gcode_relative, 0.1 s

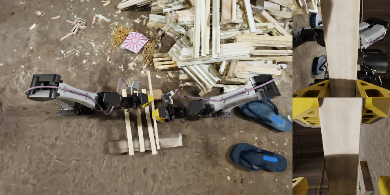R -69 -43 223, -13 99 -5, 1 -5 -100, 72. L 6 -27 222, 14 -99 -3, 1 -3 100, 24. Camera -221 -3 1031, 28 0 -96, 1 -100 0

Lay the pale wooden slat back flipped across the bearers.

T1 G91 G1 X0.6 Y-12.9 Z2.6 A-0.1 B-0.1 C0.0 S92.2
T2 G91 G1 X-0.1 Y0.6 Z-9.0 A1.3 B0.2 C0.0 S12.4
